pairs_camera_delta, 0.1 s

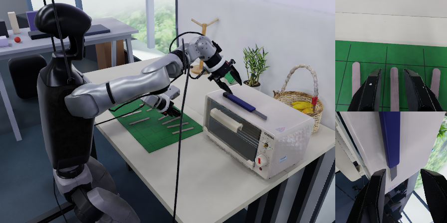R 208 -76 877, 65 68 34, 71 -70 3, 36. L 38 7 1163, 60 34 72, 59 42 -69, 23. Camera 634, 0 -86 -52

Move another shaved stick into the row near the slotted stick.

R: position x=+0 y=+0 z=+0 grip=+1 | L: position x=+1 y=+11 z=+5 rotation rx=+0.0 ry=+0.0 rz=-0.1 grip=-1
